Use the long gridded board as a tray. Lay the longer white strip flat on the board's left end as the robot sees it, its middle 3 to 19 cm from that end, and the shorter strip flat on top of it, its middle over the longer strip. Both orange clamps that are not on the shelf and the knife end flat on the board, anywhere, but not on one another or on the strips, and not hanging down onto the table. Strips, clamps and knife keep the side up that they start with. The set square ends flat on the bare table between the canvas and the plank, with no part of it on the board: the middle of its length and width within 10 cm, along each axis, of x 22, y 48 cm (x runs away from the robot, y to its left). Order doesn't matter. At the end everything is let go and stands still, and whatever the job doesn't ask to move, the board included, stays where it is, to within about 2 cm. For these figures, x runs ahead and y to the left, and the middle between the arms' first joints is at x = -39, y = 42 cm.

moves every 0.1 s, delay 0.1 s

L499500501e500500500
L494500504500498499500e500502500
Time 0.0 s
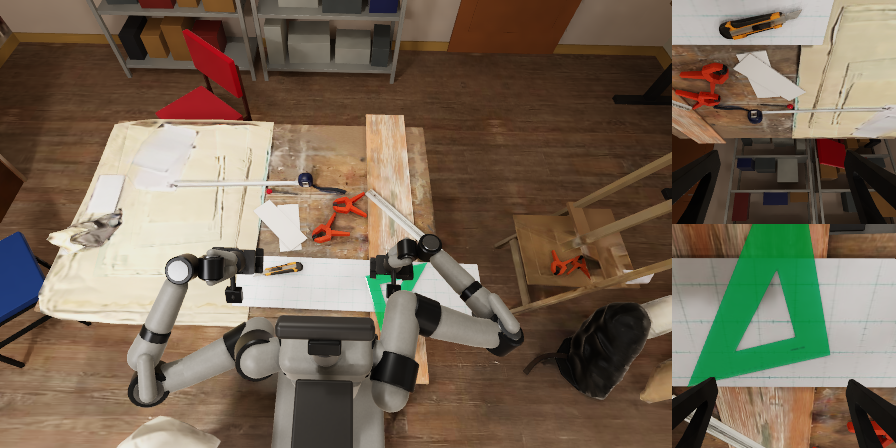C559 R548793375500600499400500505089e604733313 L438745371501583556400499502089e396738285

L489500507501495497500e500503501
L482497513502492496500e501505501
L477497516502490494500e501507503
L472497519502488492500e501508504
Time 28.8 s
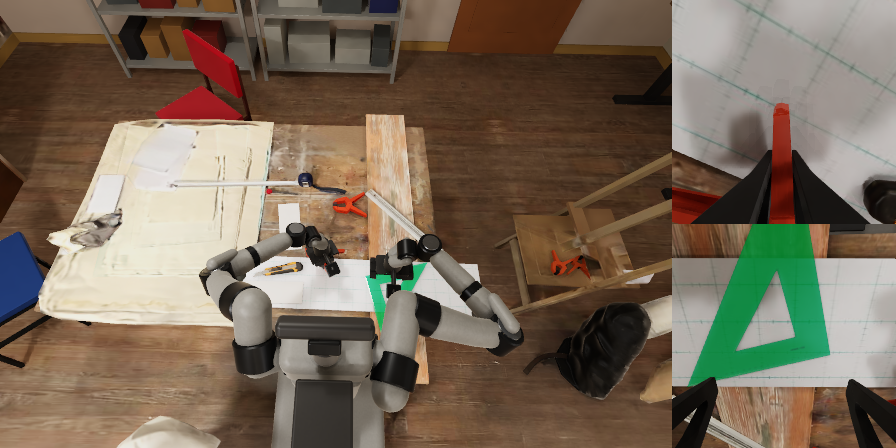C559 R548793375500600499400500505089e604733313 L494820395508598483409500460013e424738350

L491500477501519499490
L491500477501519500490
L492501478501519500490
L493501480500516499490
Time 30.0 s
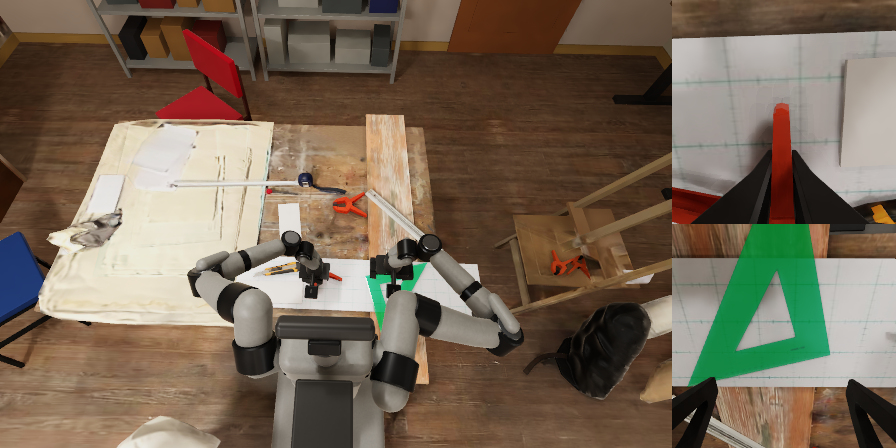C559 R548793375500600499400500505089e604733313 L486821379500598482400501507013e419733348

L502507498
L502507497
L503507496
L503505497
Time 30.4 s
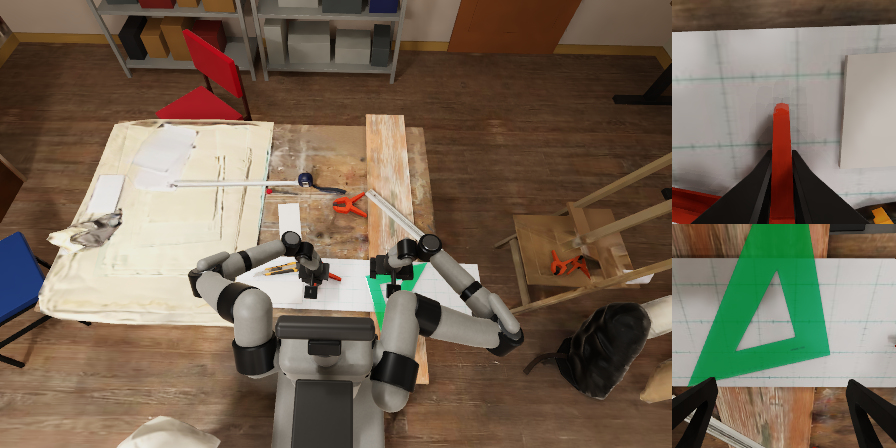C559 R548793375500600499400500505089e604733313 L485822379500599483400501507013e419734347

L502504497e500508498
L503502497
L502502497
L501501499
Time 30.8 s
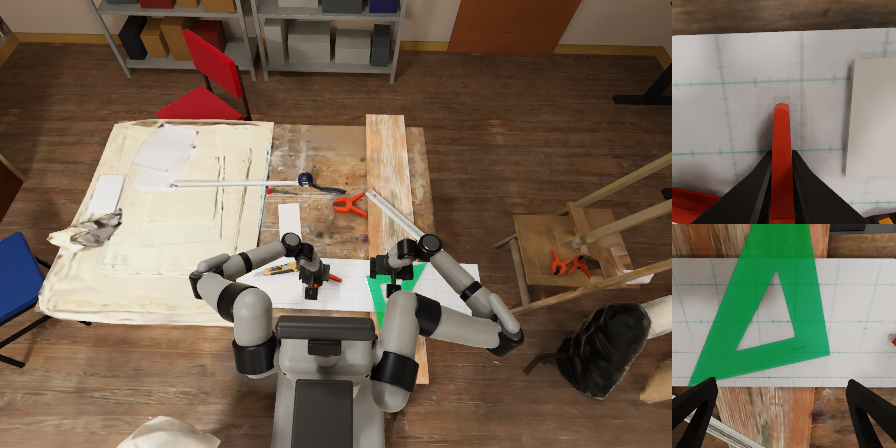C559 R548793375500600499400500505089e604733313 L486824379500598482400502507013e419736347

hold
hold
hold
L501501499500500500540
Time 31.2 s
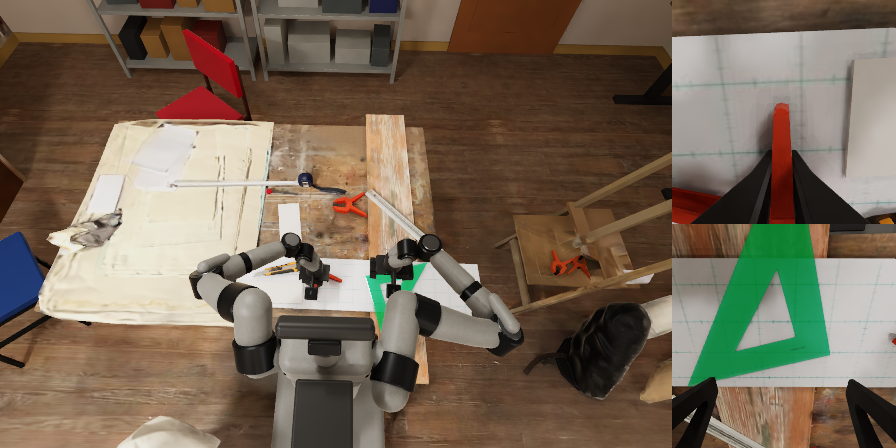C559 R548793375500600499400500505089e604733313 L486824379500598482400502508013e419736347

L500501499500500500540
L500500499500500500540
L501499500500500500540
L501500500500500500536
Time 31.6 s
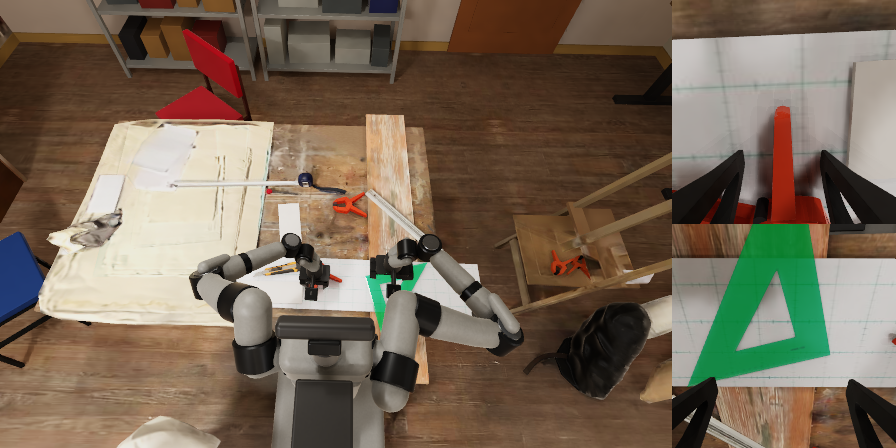C559 R548793375500600499400500505089e604733313 L486824378501598482400502508061e419736347

L500500500500500500522
L499500500500500501507
hold
hold
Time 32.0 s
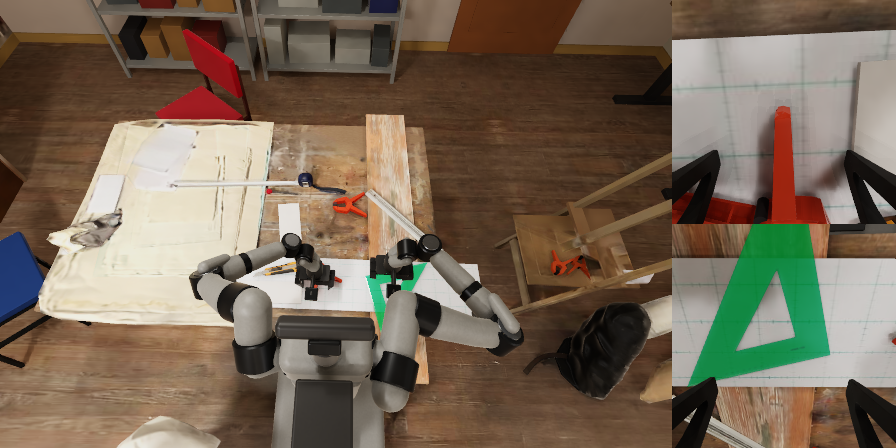C559 R548793375500600499400500505089e604733313 L486824378500598482400502508089e419736347

hold
L500489500
L500478500
L500473502
